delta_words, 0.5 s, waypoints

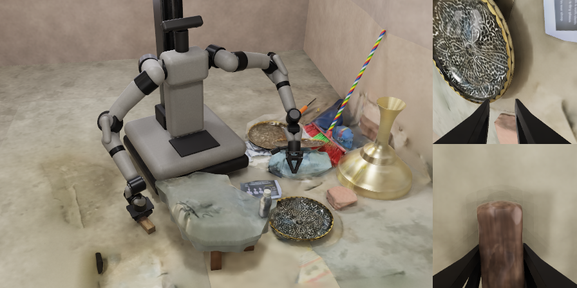R -328 1355 1407, -8 97 22, 82 -6 56, 37. L 351 1224 1575, 0 81 -58, 0 58 81, 25. Camera 1373, 0 56 83, 100 0 0

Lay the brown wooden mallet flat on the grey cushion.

R right 3 up 2 near 4 tipaway 0 close 11 L right 0 open 1
